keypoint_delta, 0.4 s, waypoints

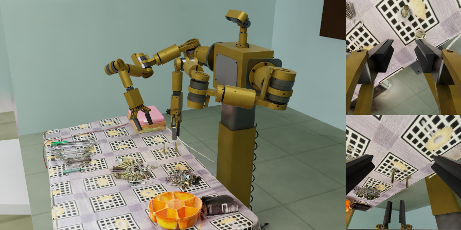R -145 765 1881, 38 90 -23, 51 0 86, 89. L 15 754 1755, -2 100 1, 27 -1 96, 37. Camera 867, 0 34 94, 100 0 0

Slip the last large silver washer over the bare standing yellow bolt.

done
